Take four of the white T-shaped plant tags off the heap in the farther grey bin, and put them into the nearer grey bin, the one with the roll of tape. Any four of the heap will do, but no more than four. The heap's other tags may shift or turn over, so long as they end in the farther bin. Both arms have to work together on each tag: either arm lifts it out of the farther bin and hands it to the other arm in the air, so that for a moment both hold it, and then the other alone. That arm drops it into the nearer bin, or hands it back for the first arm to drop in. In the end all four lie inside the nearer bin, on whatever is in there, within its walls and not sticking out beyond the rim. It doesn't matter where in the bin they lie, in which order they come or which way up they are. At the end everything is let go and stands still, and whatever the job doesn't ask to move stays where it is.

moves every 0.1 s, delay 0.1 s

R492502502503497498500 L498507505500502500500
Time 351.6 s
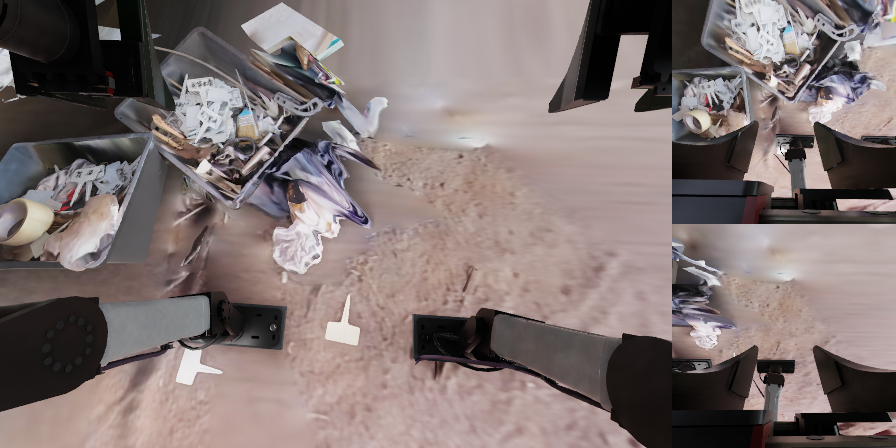C573 R570573308503587549600499496087 L433572317502587549600502493087

R485503505507493496500 L495513510499504501500
R465506511517485492493 L489531523498508502484
R451501516528479488493 L484544535498513502484
R440498523537474484490 L480557546497517502478
R439493532543473483494 L479561554498520503487
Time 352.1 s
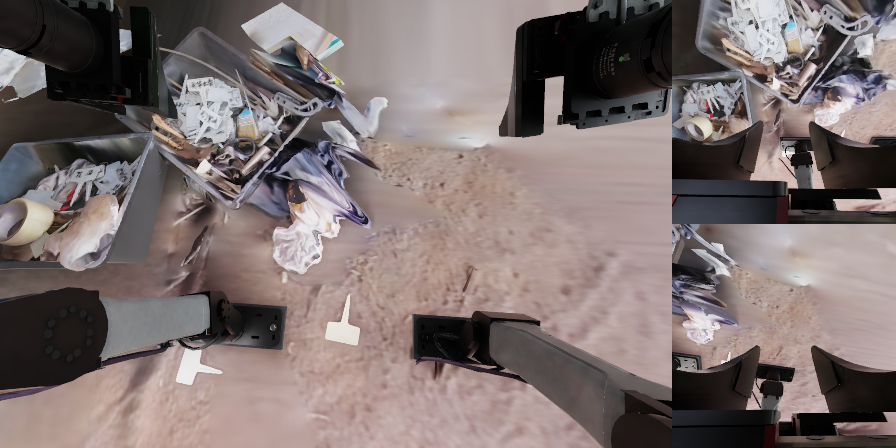C573 R552582307494581558597492521079 L428585324504591542599503485067

R440492540546474483490 L479560557501522503479
R439490544547475484493 L479559557502523503486
R438485545549475485491 L478558556502523503480
R436479544550474487494 L478559555501523502487
R434474542552473489490 L481553548501522502483
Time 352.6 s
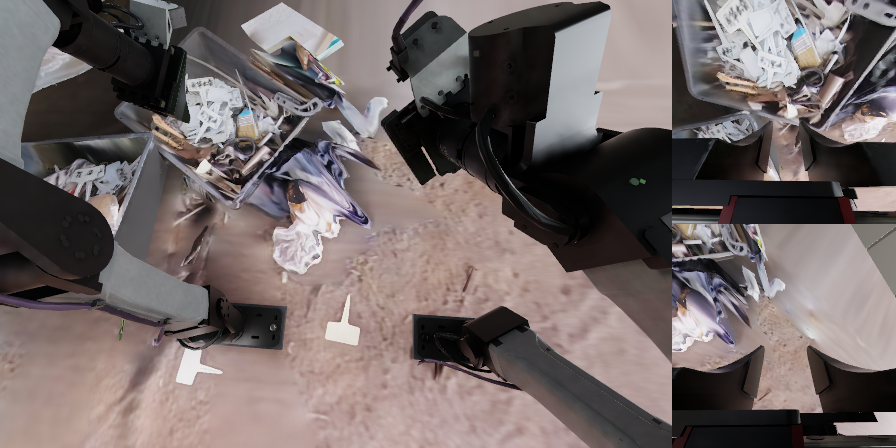C573 R527593313477558578577461551066 L421609342509593535593504464038

R431470540552472490493 L483544544502520502490
R428470538552471490491 L487523536505515501492
R425471535551469490494 L491511529505512501500
R422470530550466491491 L495502518504508500500
R418467525550463492494 L497499511503505499500
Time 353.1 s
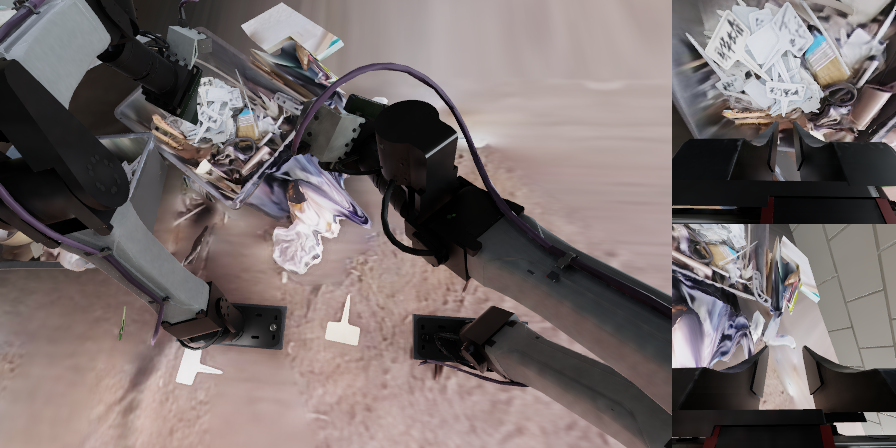C573 R498603327448526581539422550050 L416626355513594532585506447022

R416466520551461493491 L499499506502503498500
R415467516551460493493 L499499505501502498500
R413462514551459493490 L499499504501502498500
R414457513552459494494 L499500504501502498500
R424460508548463495492 L500500502
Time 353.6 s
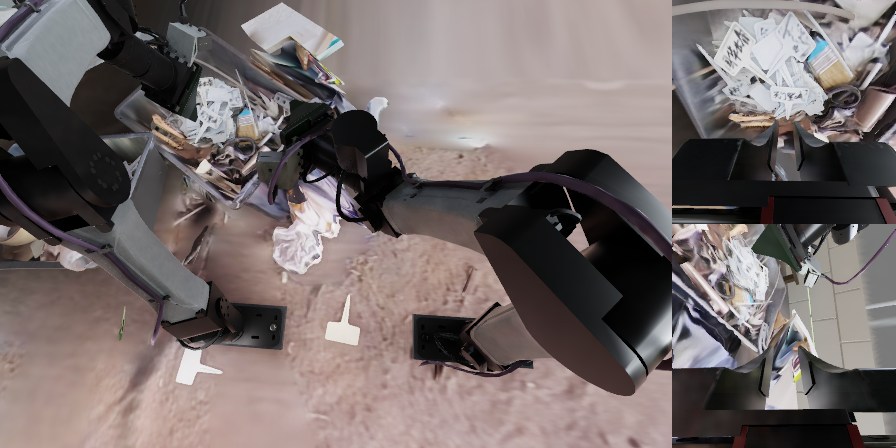C573 R468608337416507554505402521036 L416625356513593533584507446022

R434471503542467494495
R454479499532475495500
R467484497524481497500
R482488496515488498500
R490493498509492499500 L500501498
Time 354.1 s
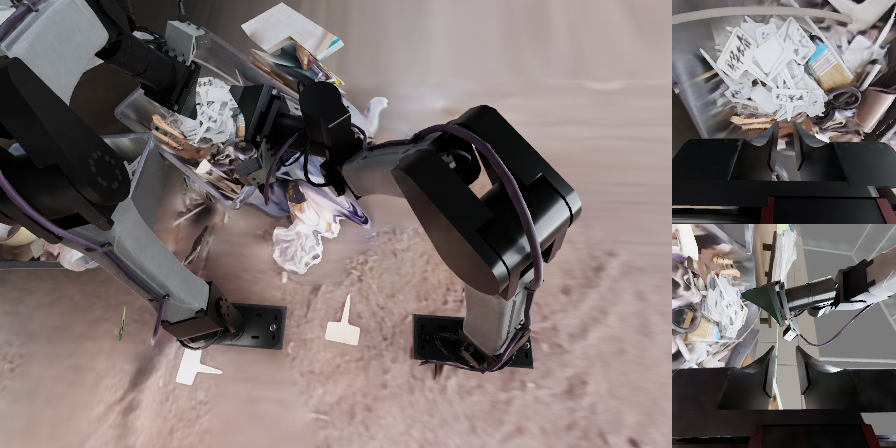C573 R450603339404498527498401486032 L416625357515593534583507445022

R495496499505496500500 L500501498
R497498501503497500500 L500501498
R498498503
R498498503
R499498504
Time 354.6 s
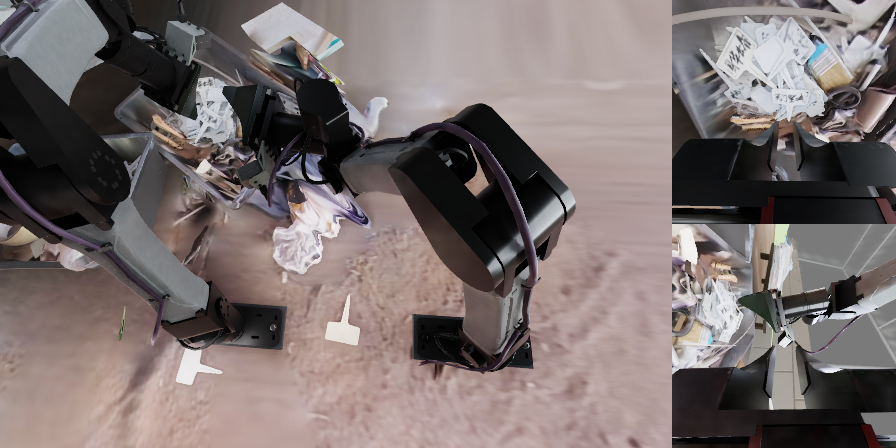C573 R449602338403497523498402483032 L416625357515593534583507445022

R500499503
R500499502
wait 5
L500507499498501500500
L500513499497503500500
L500521498495503499500
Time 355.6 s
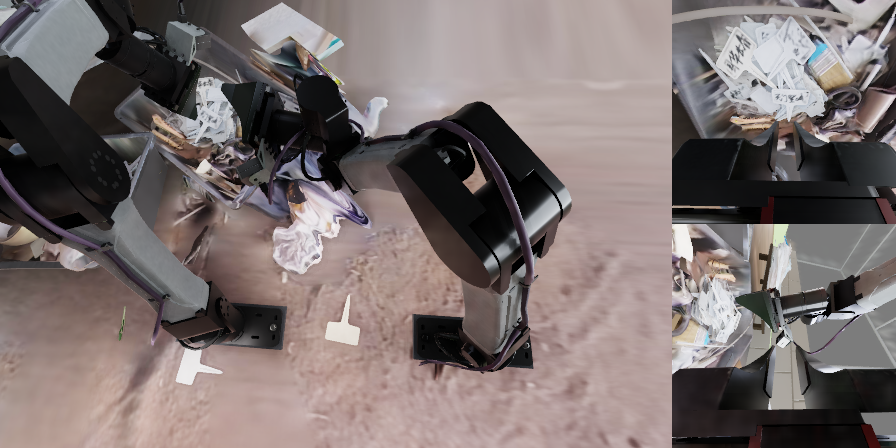C573 R449602339403497523499402482032 L416626357515593532583506444022

L500524498494502499500
L501522497494502499500
L501520497495501499500
L501514498496501499500
L501511498
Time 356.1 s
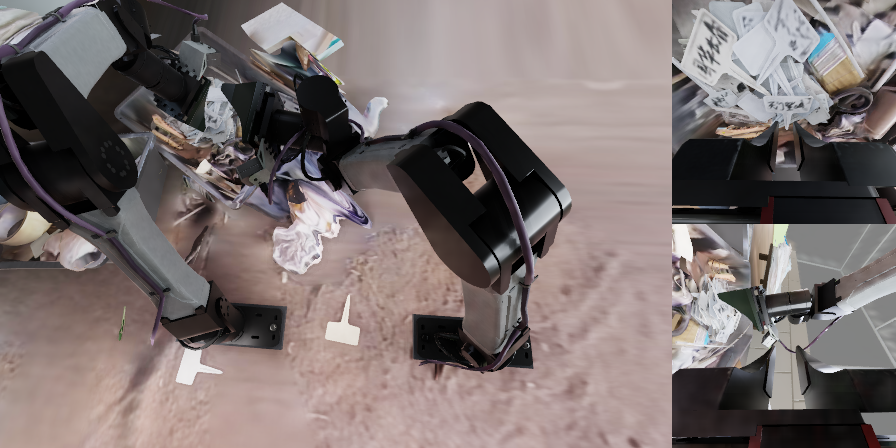C573 R449602339403497523499402482032 L416636356517595525582500443022

L501508499
L501505499499501500500
L501504499
L501504499
L501503499
L501503499
L501503499
L501503499
L501503499
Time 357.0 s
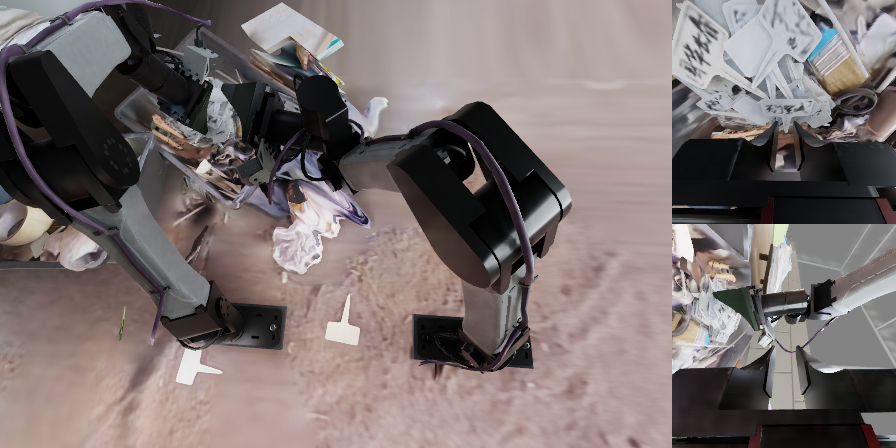C573 R449602339403497523499402482032 L416637356518596523582499442022

L501502499
L501502499
L501502499
L501502499
L501502499
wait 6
L500491501502500500478
L499483502504500501478
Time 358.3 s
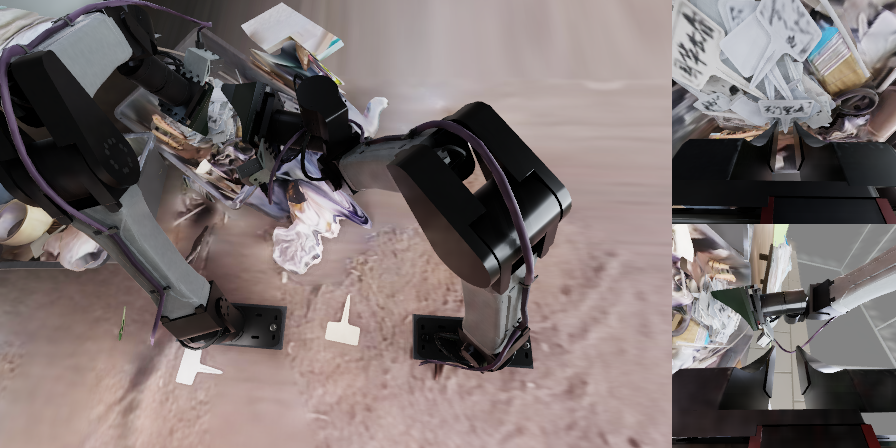C573 R449602339403497523499402482032 L416638355518596523582498442010

L499471504507500502490
L499459506511500503492
L503440500509499504492
L508423493506498506492
L517412480500496509492
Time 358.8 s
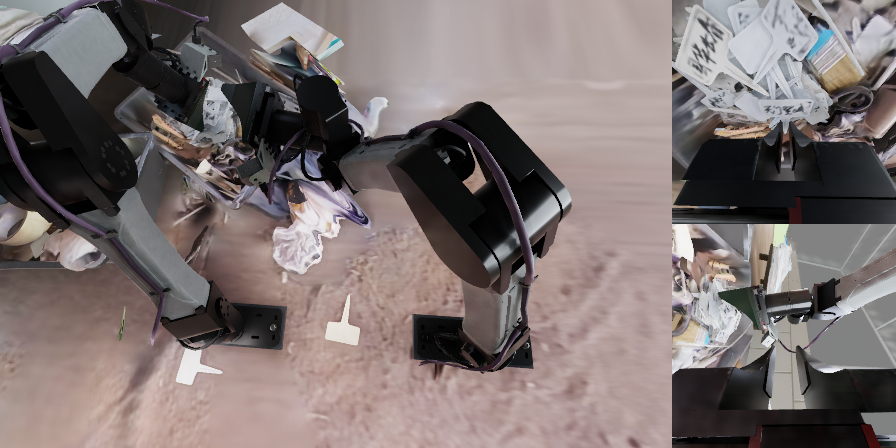C573 R449602339403497523499402482032 L416631355517595525582501442009

L526408469496495511492
L530418458493494511492
L527430451491492511492
L516447456492492509492
L508458464494492508492
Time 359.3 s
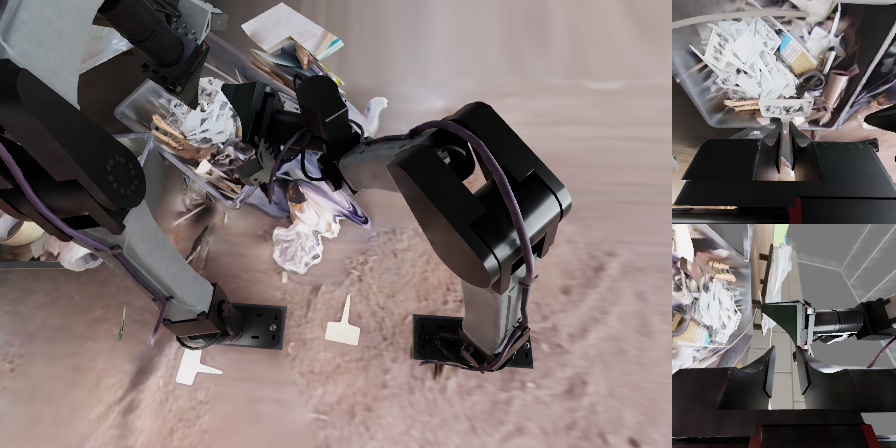C573 R449602339403497523499402482032 L429608347507598518582505442009

L501468475498493506492
L498472483501494505492
L497474489503496504492
L498474492504497504492
L498474493505497504492
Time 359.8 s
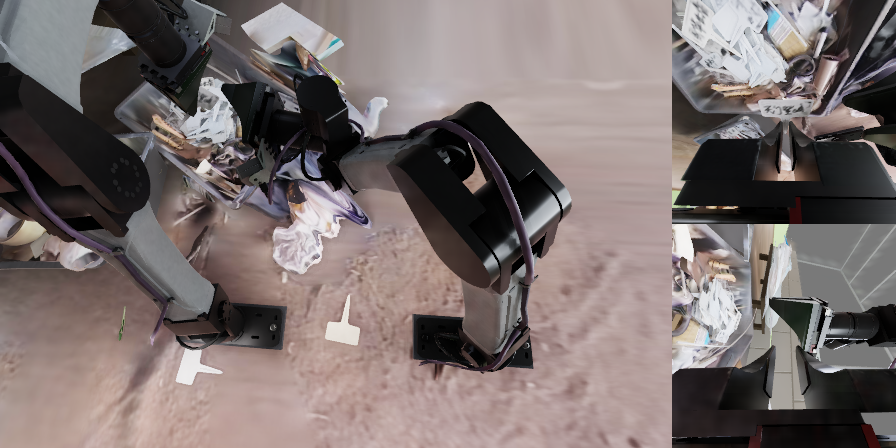C573 R449602339403497523499402482032 L429607342504599512584503445009

L498474494505498503492
L499477495505498503492
L500484497504499502492
L500494498
hold
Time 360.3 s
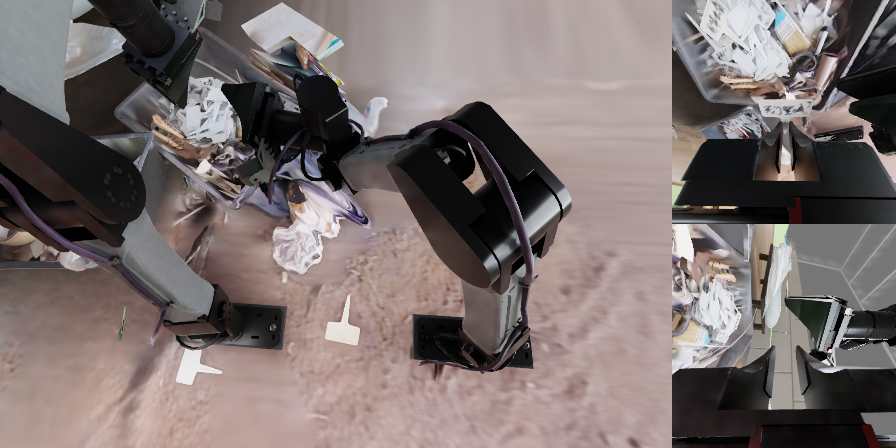C573 R449602339403497523499402482032 L429599341501598517585509447009

L499504501
L500504501
L500504501
L500504501
L500504501
L500504501
L500504501
L500504501
L500504501
L504504501499501500492
L507504500500502500492
L514504499500504500492
L520503499501506500492
L523498502502507500492
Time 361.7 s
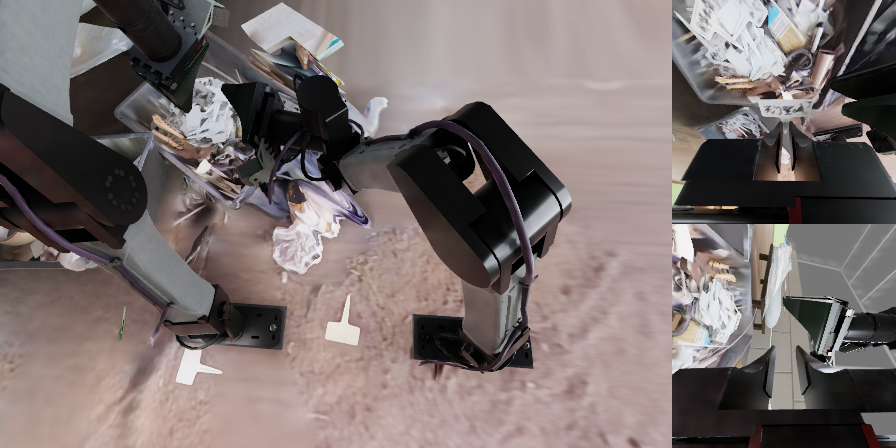C573 R449602339403497523499402482032 L432602339501599513583507444009

L523494503504507500492
L518492503504506500492
L513492502504504500492
L507491501504502500492
L503491501504501500492
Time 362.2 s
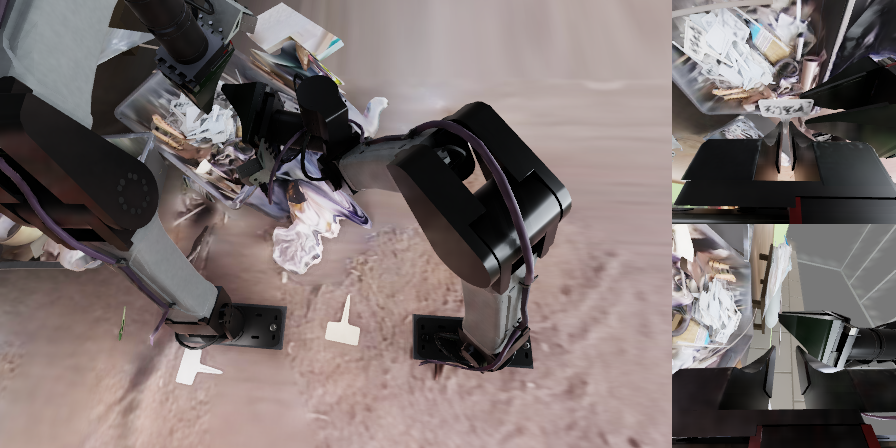C573 R449602339403497523499402482032 L440603340502599513578506438009

L501492501504500500492
L501492501504500500492
L501492501504500500492
L501492501504500500492
L501492500503500500492
L501494500
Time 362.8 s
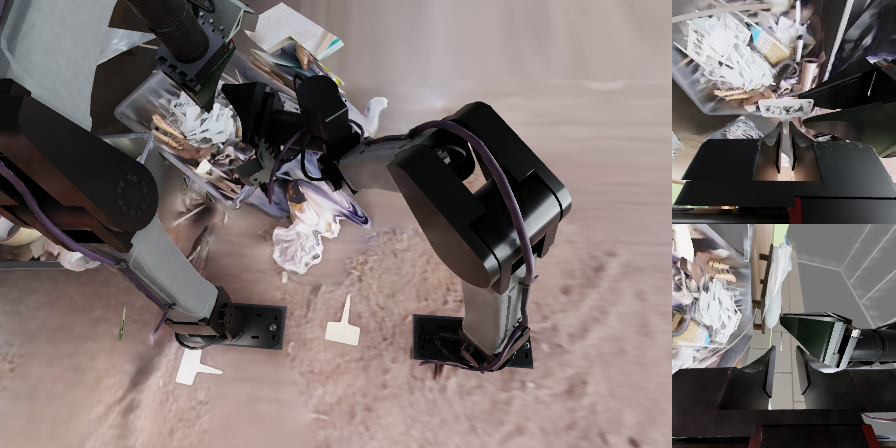C573 R449602339403497523499402482032 L440601340502599515578508438009

L500497500
hold
hold
R500500500500500500469
R500500500500500500469
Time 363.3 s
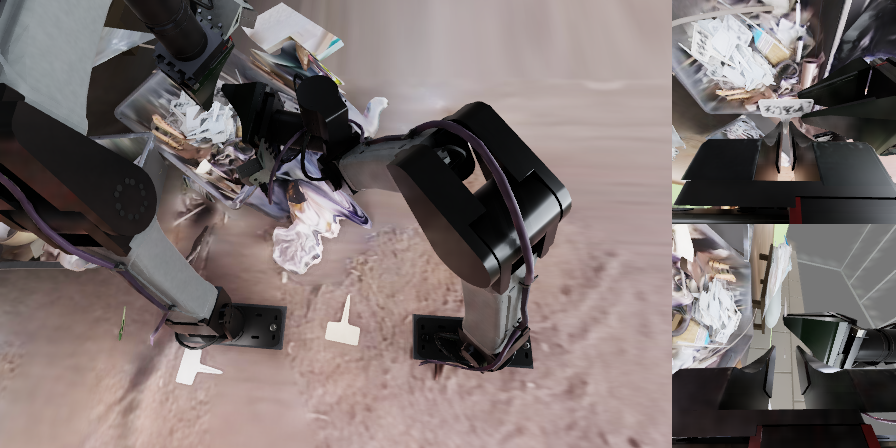C573 R449602339403497523499402482015 L440601340502599516578508438009

R500500500500500500485
hold
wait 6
L500499501501500500518
L500500501501500500518
L500499501500500500515
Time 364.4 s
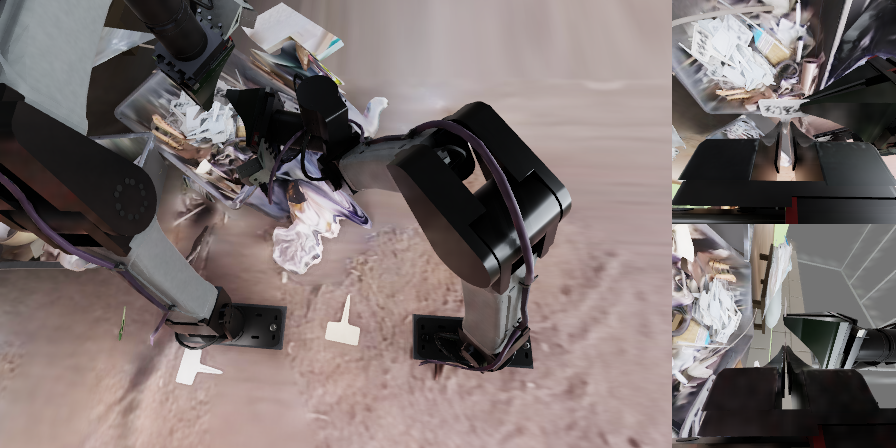C573 R449602339403497523499402482001 L440601340502599516578508438025

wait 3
L500502501
L500503501
L500503501
L500503500
L500503500
L500503500
L500503500
L500503500
L500503500
L500503500
L500503500
L500503500
L500503500
L500503500
L500502500
L500502500500500500474
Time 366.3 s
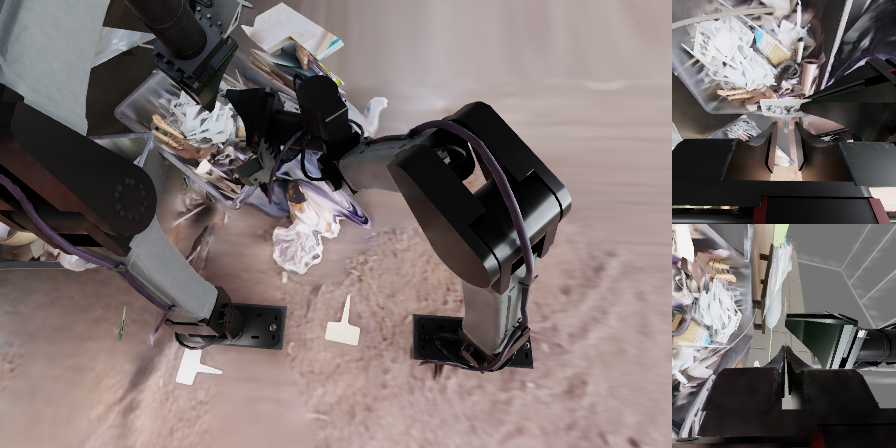C573 R449602339403497523499402482001 L440600340502599517578509438026

L500502499500500500474
L500502499499500500488
L499502500500500500492
L499501500500500500492
L499501499500500500492
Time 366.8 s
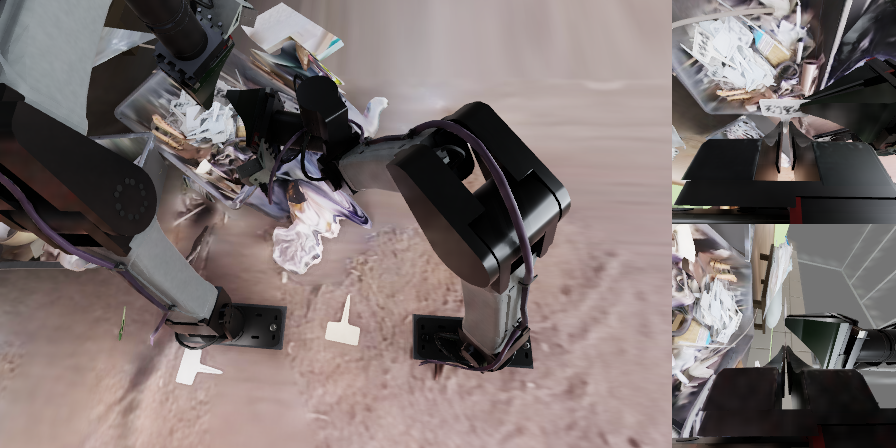C573 R449603339403498523498402483001 L440601340502599517578509438009

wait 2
R500497500
R500497500
R501497500
R500496500 L500498499
R500497500 L500498499
R501497500 L500498499
R500497500 L500498499
R500497500 L500498499
R501497500
R500497500
R500497500
R500497500501500501530
R500497500501500501530
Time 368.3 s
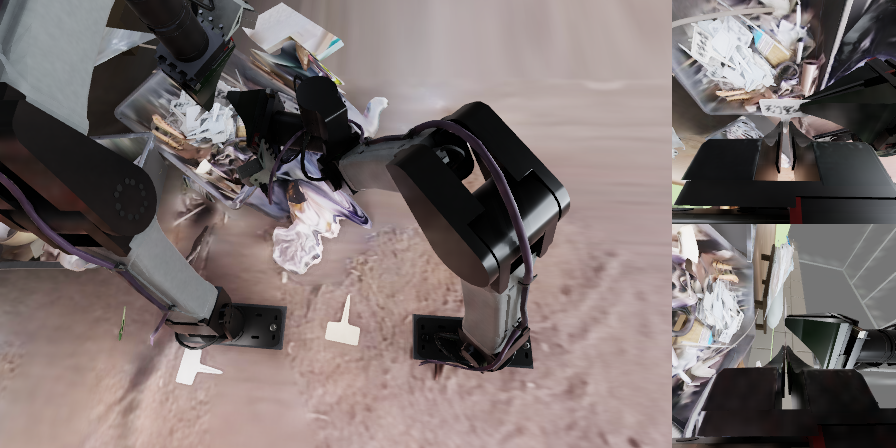C573 R449603339403497523498402482008 L440601340502599516578508438009

R500499500500500500522
R500504500
R500506500497500498500
R500506500497500498500
R500506500497500498500
R500506500497500498500 L494499500500499500492
R500506500498500498500 L488499500500497500492
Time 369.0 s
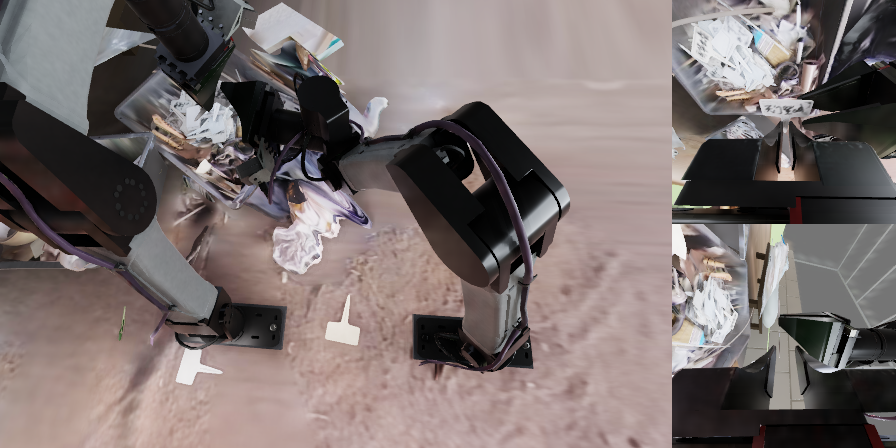C573 R449601339403495523500402480030 L440601340502599516578508438009

R500505500 L472499498500492500492
R500503500 L457499496501487500492
L440503489500483499492
L430507483500481498492
L426511479499481497492
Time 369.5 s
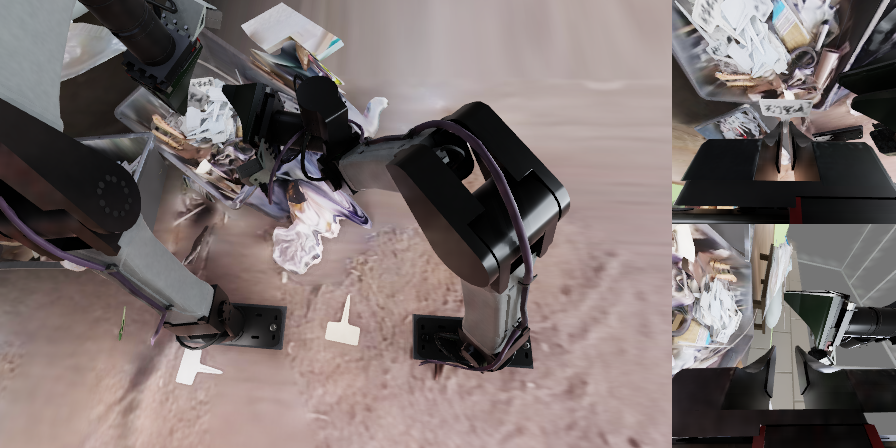C573 R449602339403497523498402482030 L425602338500599516587508451009

L425513480500481496492
L428515480500483495492
L429517481500483494492
L430521482500484493492
L428525485499484492492
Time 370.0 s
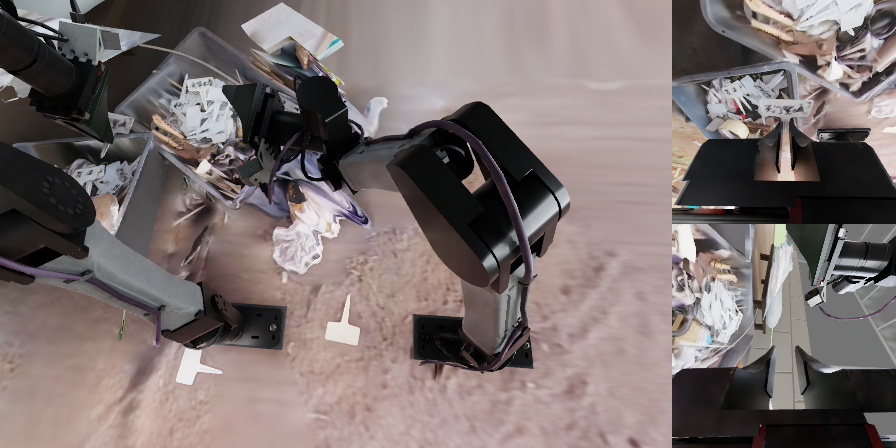C573 R449603339403498523498402483030 L389604324496599514598506484009

L432534489498485493492
L438540490496486493492
L455551492493489493492
L466557496492491494492
L477556497491493495492
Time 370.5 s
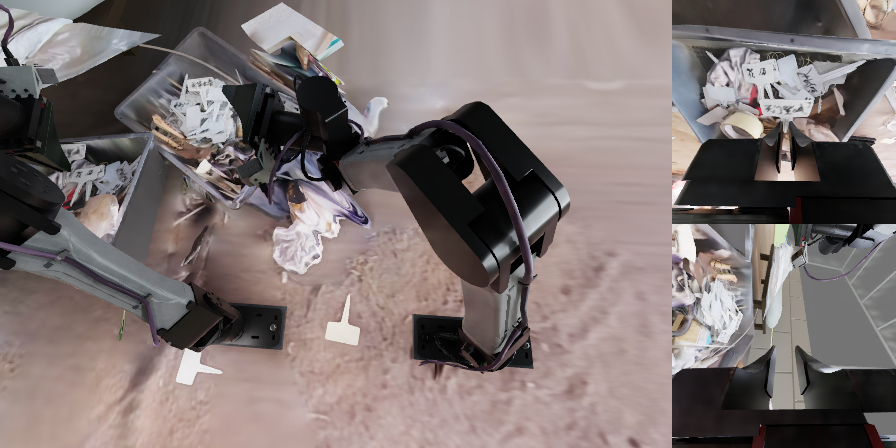C573 R449603339403498523498402483030 L364618318499600509600500504009

L480552499492494498492
L483542498493494499492
L486534497494495499492
L491527496495495498492
L494522496496496498492
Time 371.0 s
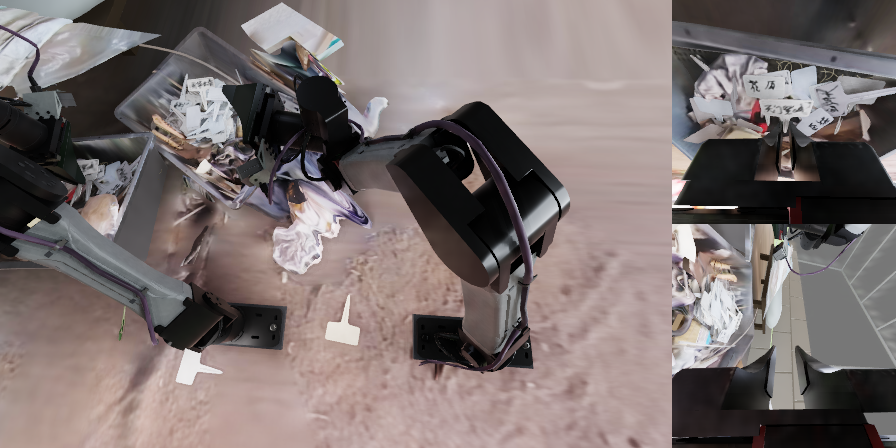C573 R449603339403498523498402482030 L360628318500600504600500508009

L495518497496497498492
L496518496496497498492
L497517496496498497514
L497517496497498497514
L498515497497498497511
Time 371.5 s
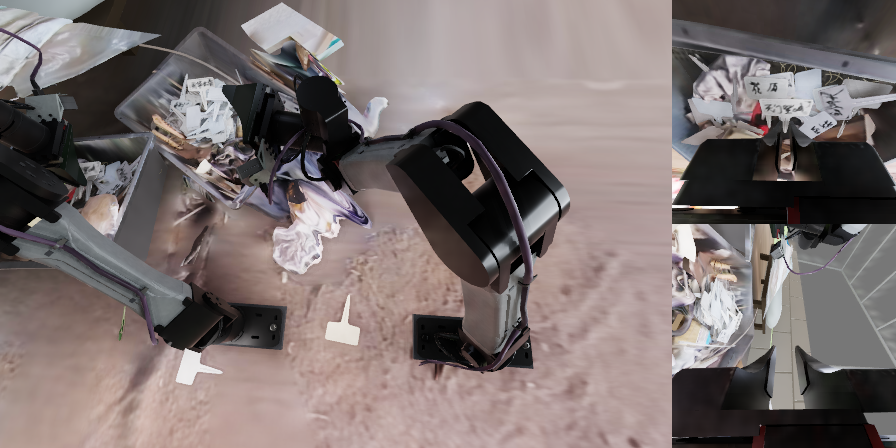C573 R449603339403498523498402482030 L359630318500600503600500509016

L498508498
L498501500
L499497502
L500497501
hold
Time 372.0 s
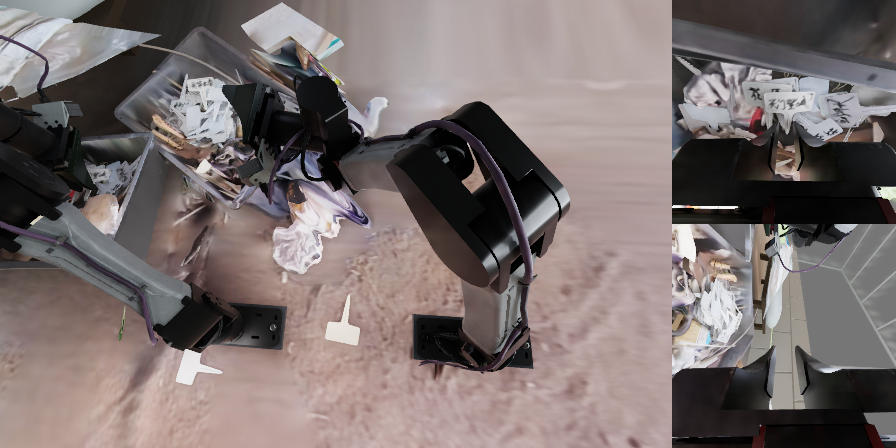C573 R449603339403498523498402482030 L358633317501600501599499511022

L502500499
L502500499
L502500499
L502500499
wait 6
L503491501503500500500
L505482503506500501500
L510459509514500502500
L515435514522501503500
L528421529528508503500
L540419539531516503500
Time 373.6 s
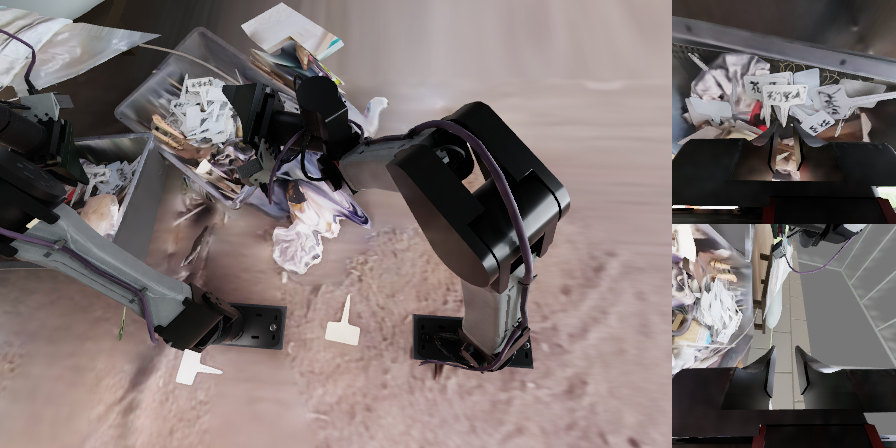C573 R449603339403498523498402482030 L361622319499599513599500510022

L553445549524528501500
L563472558517538500500
L567492561512543500500
L565498559510544500500
L559498557511544502500
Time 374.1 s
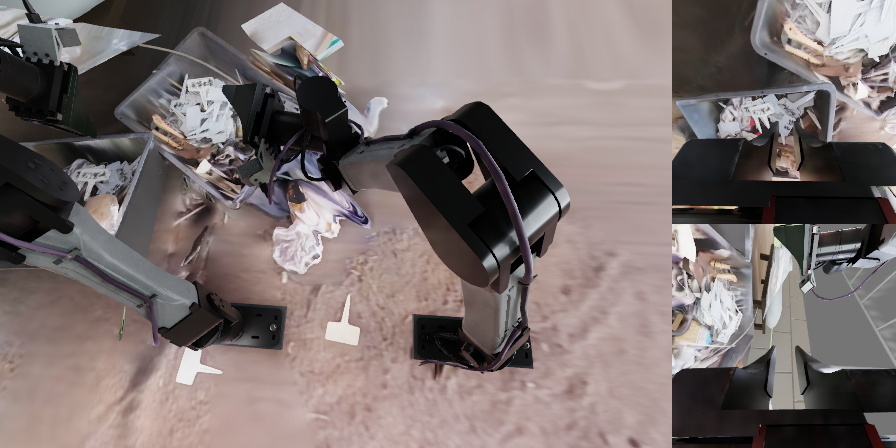C573 R449603339403498523498402482030 L383609338507595529596502470022

L555498558511544502500
L555500560511544502500
L556503561510545502500
L557515555509545501500
L557524552508545501500
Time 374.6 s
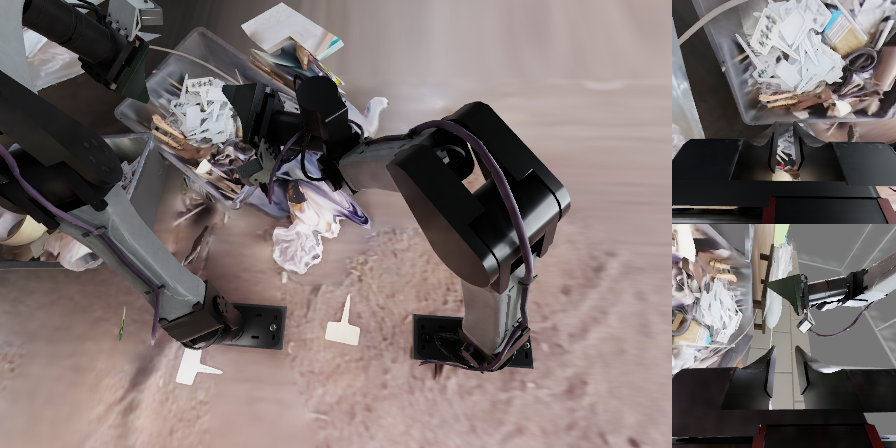C573 R449602339403497523498402482030 L406611360519594529567510426022

L551532544507540500500
L544532542508537500500
L532523534508528499500
L523512531510521499500
L514502525510514498500
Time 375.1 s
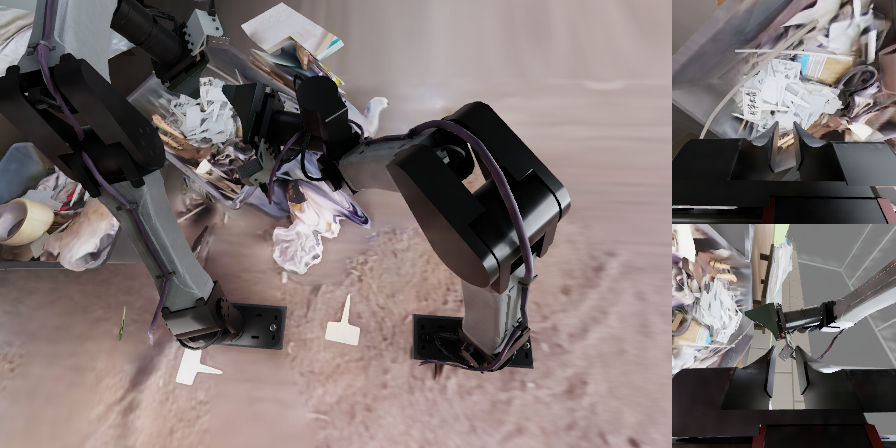C573 R449602339403497523498402482030 L421624369528594519533509406022

L510497520509509498500
L509496518508507498500
L509497515507505497500
L510498514506505497500
L510499513506504497500
